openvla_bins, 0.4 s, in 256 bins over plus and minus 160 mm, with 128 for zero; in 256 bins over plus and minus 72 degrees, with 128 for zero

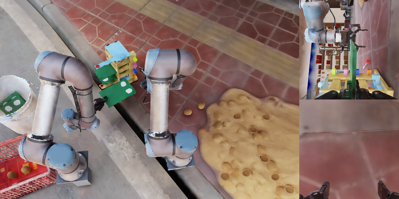R 9 -70 1613, -2 44 90, -56 -75 35, 86. L -302 -6 1455, 69 -61 39, -4 51 86, 7. Camera 1546, 6 -52 -85

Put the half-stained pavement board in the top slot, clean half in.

74 170 91 159 118 135 251 106 112 107 127 128 129 0
